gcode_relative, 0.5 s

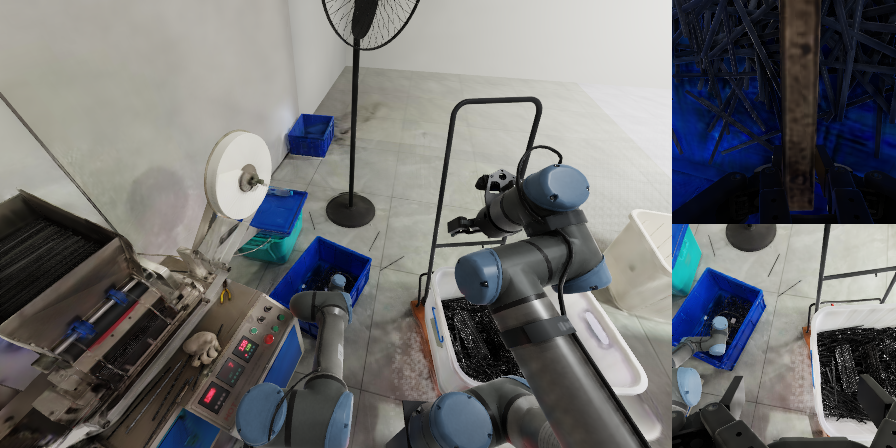R 376 -281 1113, 48 0 -88, -1 -100 -1, 88. L 657 159 80, -12 29 -95, -35 -91 -23, 28. Camera -118 43 1648, 69 4 -72, 5 -100 -1

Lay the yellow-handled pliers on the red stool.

T2 G91 G1 X1.9 Y-0.5 Z2.3 A0.0 B0.1 C0.1 S45.0
